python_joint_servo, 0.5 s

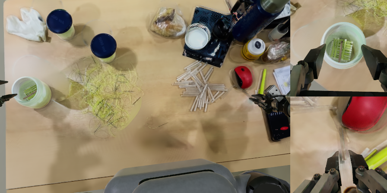R joints -149 29 92 114 40 -23 -40, 279 -427 10, 38 33 -87, 65 -76 0, 17. L joints 147 -5 -123 -88 -34 21 82, 393 482 201, 29 -46 -84, -85 -53 0, 56. Camera 166 41 1046, 17 -2 -99, -13 -99 0
right.servo_j([-2.594, 0.512, 1.604, 1.998, 0.693, -0.395, -0.700])
right.gripper.move(0.017)
left.servo_j([2.558, -0.089, -2.152, -1.532, -0.592, 0.373, 1.423])
left.gripper.move(0.056)

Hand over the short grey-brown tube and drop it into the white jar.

right.servo_j([-2.592, 0.510, 1.597, 1.996, 0.693, -0.392, -0.695])
right.gripper.move(0.000)
